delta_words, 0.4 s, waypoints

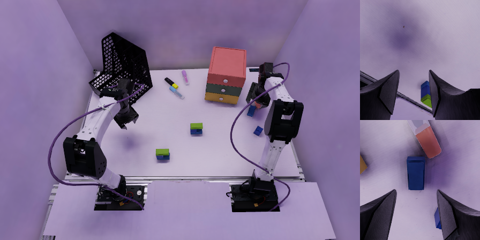R 381 881 625, 14 94 30, 91 0 -42, 60. L -261 803 469, -22 95 23, 74 1 67, 43. Camera 952, -2 86 52, 100 2 0

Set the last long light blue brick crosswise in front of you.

R left 2 down 22 near 3 tipaway 0 close 1 L right 0 tipaway 0 open 1
